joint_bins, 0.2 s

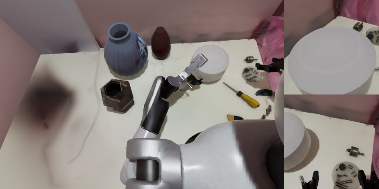R joints -12 60 0 -129 74 46 -24, 431 -249 181, 73 24 -64, 31 -95 0, 69. L joints -3 15 21 -105 12 39 -37, 442 34 71, 56 -58 -59, -77 -63 -11, 69. Camera 5 206 844, 39 12 -91, 3 -99 -11

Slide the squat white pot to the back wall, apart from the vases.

128 128 128 128 128 128 128 255 109 121 136 147 132 126 126 255
